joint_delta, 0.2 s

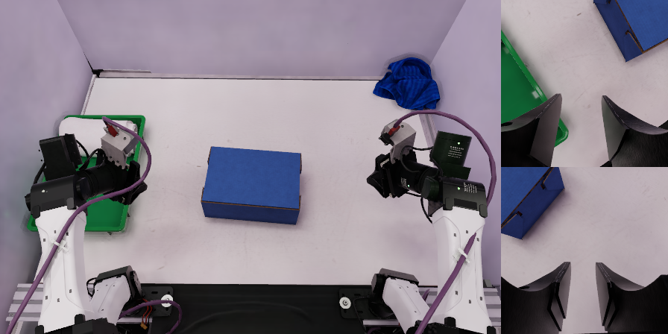R joints -12 53 57 -51 -36 -33, 244 -274 215, 67 45 -59, 57 -82 0, 29. L joints 15 52 57 -55 39 35, 229 279 210, 65 -46 -60, -56 -83 3, 44. Camera -178 9 943, 52 1 -85, 1 -100 0

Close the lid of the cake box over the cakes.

R498505502501480493501 L502496500516502500501
